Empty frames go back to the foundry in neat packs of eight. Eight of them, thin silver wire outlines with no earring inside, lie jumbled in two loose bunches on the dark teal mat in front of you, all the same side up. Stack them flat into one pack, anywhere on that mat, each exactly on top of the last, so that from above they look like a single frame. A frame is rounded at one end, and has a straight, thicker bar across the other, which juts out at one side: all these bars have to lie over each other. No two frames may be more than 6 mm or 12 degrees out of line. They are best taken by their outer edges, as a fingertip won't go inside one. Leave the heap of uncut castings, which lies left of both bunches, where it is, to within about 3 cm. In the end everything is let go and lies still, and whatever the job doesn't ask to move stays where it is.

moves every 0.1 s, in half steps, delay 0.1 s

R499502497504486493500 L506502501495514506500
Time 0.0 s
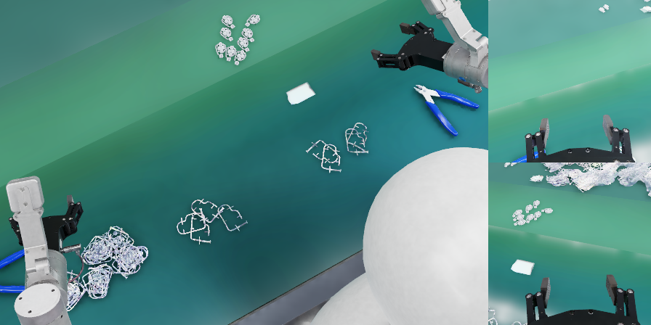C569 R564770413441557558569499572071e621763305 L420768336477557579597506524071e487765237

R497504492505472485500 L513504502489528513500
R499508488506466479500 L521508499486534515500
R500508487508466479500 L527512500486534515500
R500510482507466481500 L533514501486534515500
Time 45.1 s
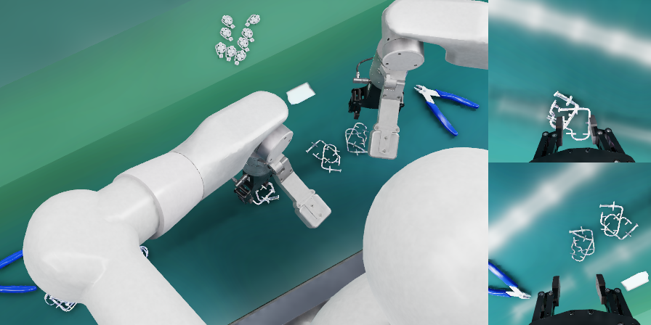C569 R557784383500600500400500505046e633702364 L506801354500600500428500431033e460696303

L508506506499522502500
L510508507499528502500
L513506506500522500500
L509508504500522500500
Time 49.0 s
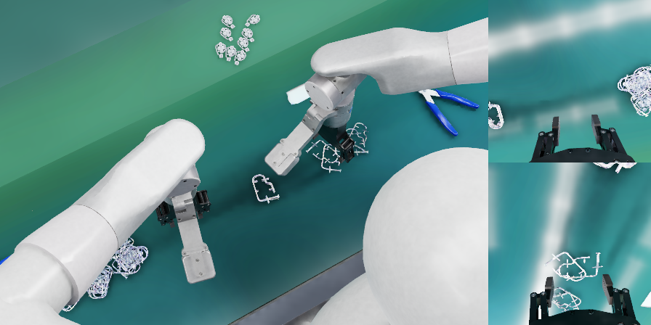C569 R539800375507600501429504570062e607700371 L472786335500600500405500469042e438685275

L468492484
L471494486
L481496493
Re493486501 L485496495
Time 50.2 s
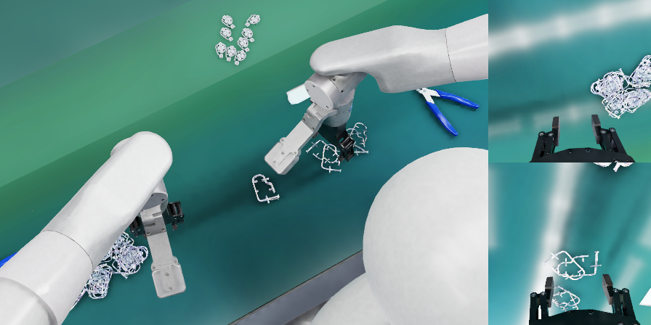C569 R539800375507600501429504571062e606698371 L464784331500600500405500469042e435684267

Re493488501 L493498496
Re493490501 L496498500
hold
hold
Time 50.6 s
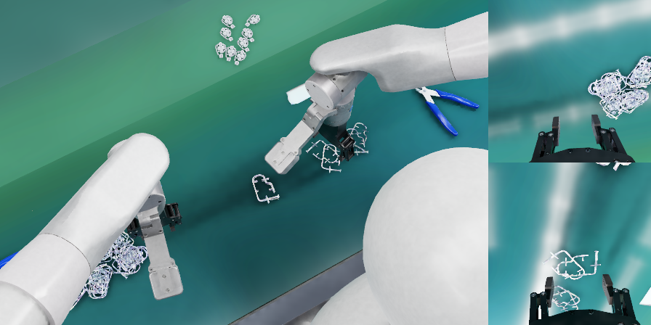C569 R539800376507600501429504570062e606697371 L463784330500600500405500469042e435684267

R500502496
hold
hold
hold
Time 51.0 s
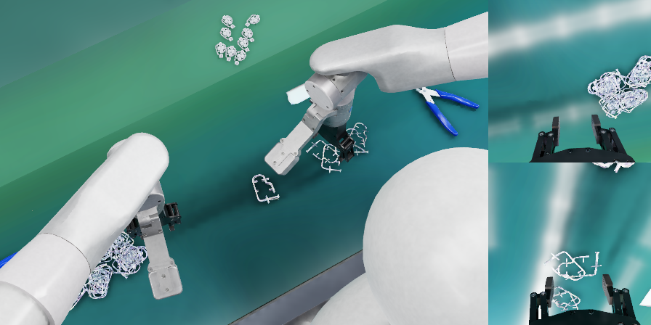C569 R539800375507600501429504570062e606697371 L463784330500600500405500469042e435684267

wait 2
R500516500
R500532500
R501528498
R501516498
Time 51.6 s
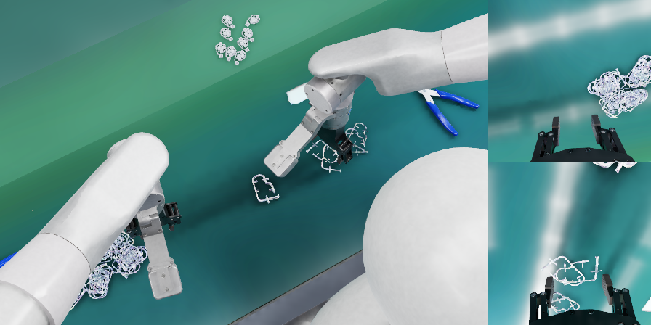C569 R539804375507600501429504571062e605699371 L463784330500600500405500469042e435684267

R500512500
R502510501
R502506501
R502504501498500499483
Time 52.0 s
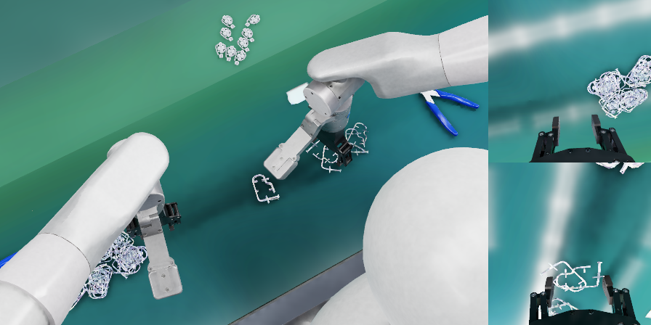C569 R539805375507600501429504571062e604700371 L463784330499600500405500469042e435684267

R500504500498500499483
R501502498500500500488
R501502498
R504502497
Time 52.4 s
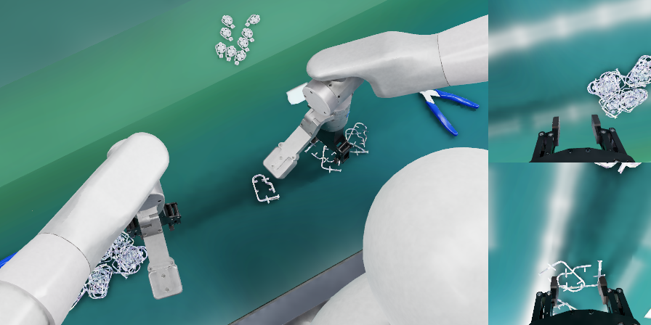C569 R539805375506600501429504570050e604700371 L463784330499600500405500469042e435684267

R503502499
R503502499498500499506
hold
R503494499
R503486499
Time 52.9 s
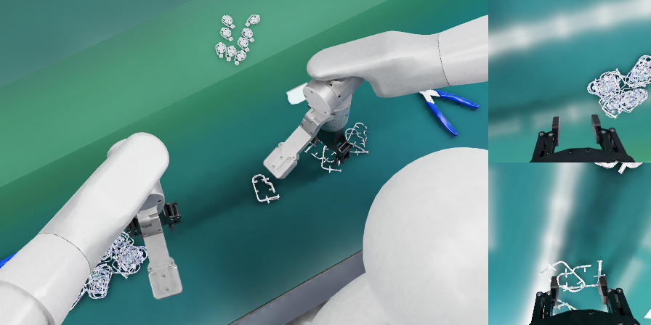C569 R539805375507600500429505570050e604699371 L463784330499600500405500469042e435684267

R500472500
R497460505
R495472506
R495486506
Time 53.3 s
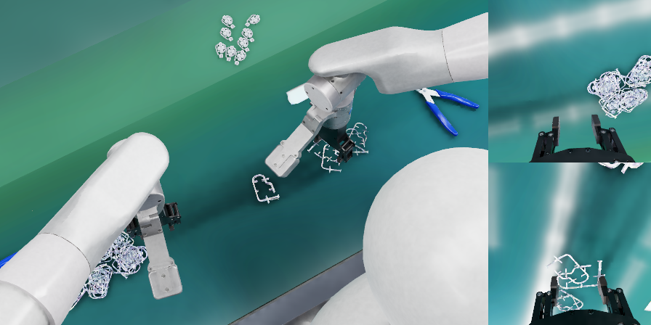C569 R539801375507600500429506570050e605697372 L463784330499600500405500469042e435684267

R496494503
R496494503
R496494504
R496494504
R498496504
hold
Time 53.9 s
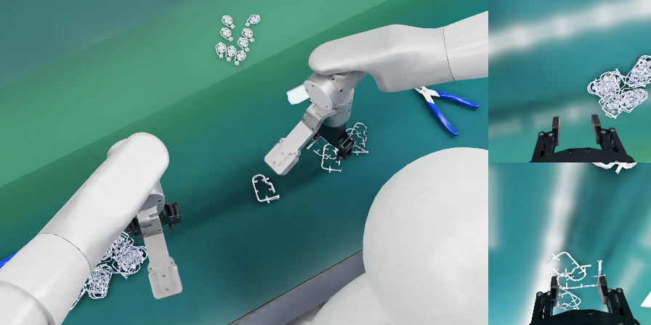C569 R539800375507600500429505570050e605696372 L463784330499600500405500469042e435684267

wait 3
R500500500498456499500
R500500500496412500500
R502498501494396499500
R502498501494398499500
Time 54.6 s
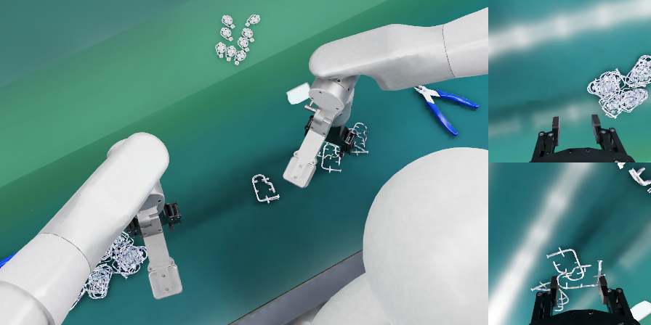C569 R539800375506600500404506526050e604693372 L463784330499600500405500469042e435684267

R503498504495398497500
R501500503494398499500
R492498498496424500500
R486494493497452501500
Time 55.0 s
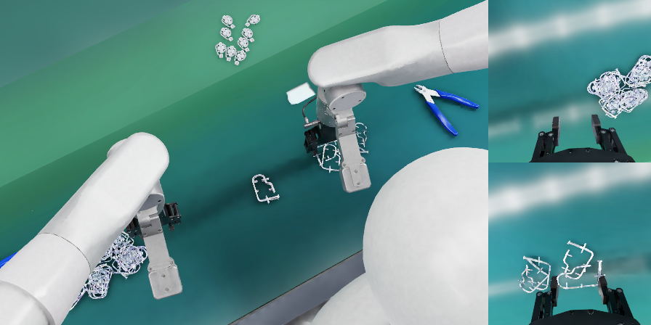C569 R538799374506600500410505456050e600689372 L463784330499600500405500469042e435684267

R464494482497460501500
R453496474497460501500
R444496470499460502500e456514498
R446500469497460501500e459518497
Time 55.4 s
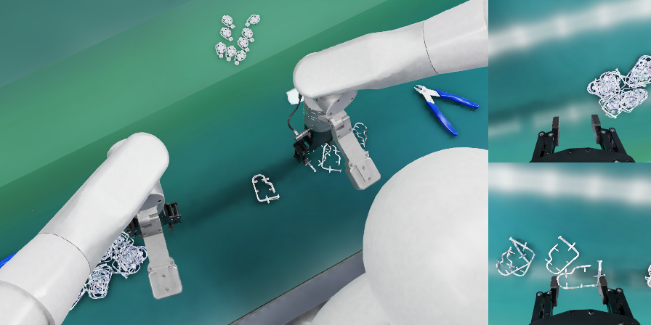C569 R529798370505600501427504432050e593689371 L463784330499600500405500469042e435684267

R450504466497460501500
R453504470497460501500
R456502471497458501500
R459502475497460501500
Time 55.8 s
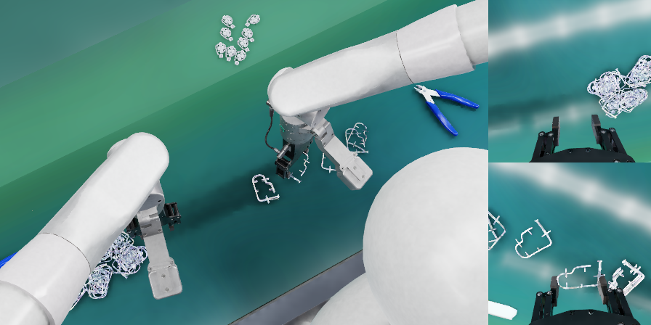C569 R520798365504600501447502416050e586692370 L463784330499600500405500469042e435684267

R463504475497460501500
R465504476497460501500
R469506478497460501500
R472506479499462502500
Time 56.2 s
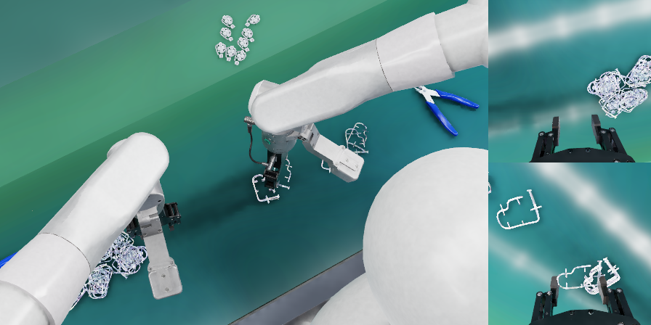C569 R513798361502600501474501404050e581694369 L463784330499600500405500469042e435684267

R485506486497478501500
R488506487497478501500
R487506491499472502500e477484493
R489506486498476499500e471470490
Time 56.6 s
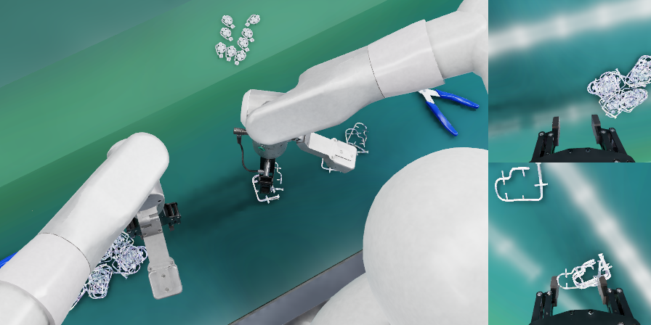C569 R510800358500600499492499400050e578696368 L463784330499600500405500469042e435684267

R491500500503476499500
R489502499502472501500
R494504495500474500500e478476491
R494506490500470500500e470464487
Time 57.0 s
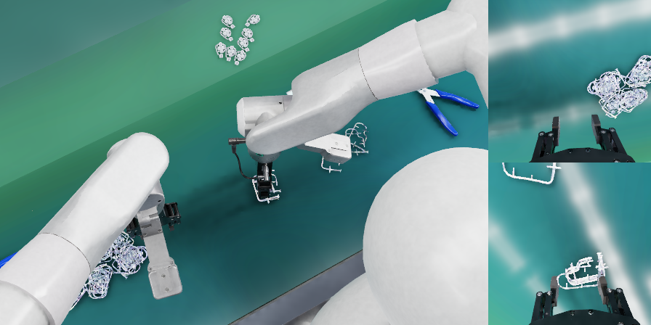C569 R508800356500600498511499401050e574692367 L463784330499600500405500469042e435684267

R492502503504462502500
R497504501500478500500
R502504501
Re489490495
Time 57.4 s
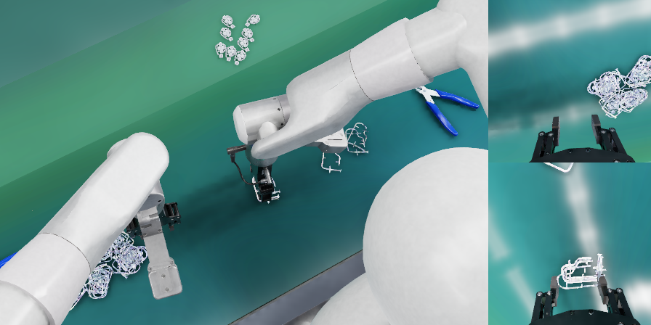C569 R506801356499600499526499404050e571688365 L463784330499600500405500469042e435684267

Re491490496
hold
hold
hold
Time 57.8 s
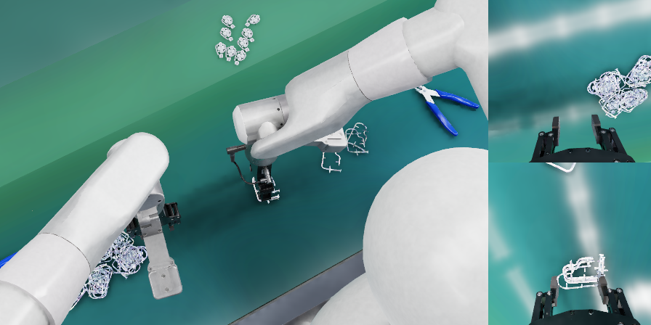C569 R506801357499600500527500404050e570687365 L463784330499600500405500469042e435684267

hold
R500504496
R497508492
R498510490
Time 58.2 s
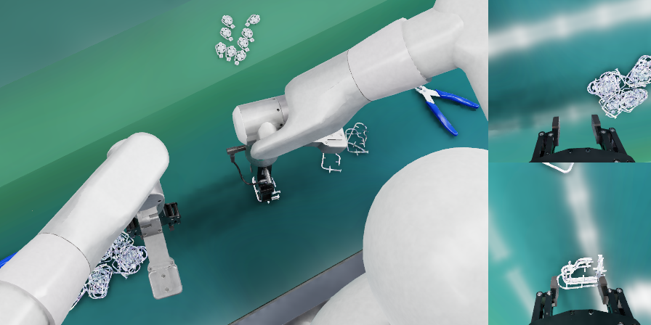C569 R506801356499600500526500404050e570687365 L463784330499600500405500469042e435684267

R497510492
R498508495
R498506499
R498502499
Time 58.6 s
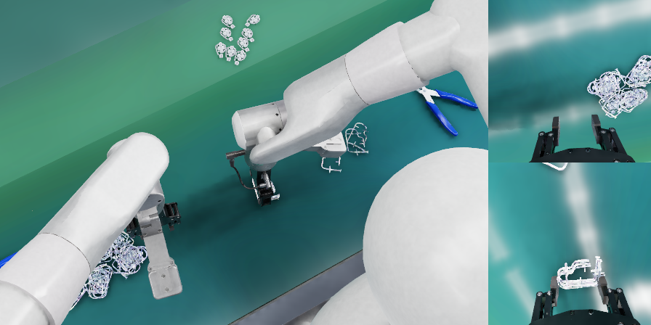C569 R506803355499600499526500404050e569688365 L463784330499600500405500469042e435684267

hold
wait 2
R500500500500500500514
R500498500500500500510
R500496500500500500506
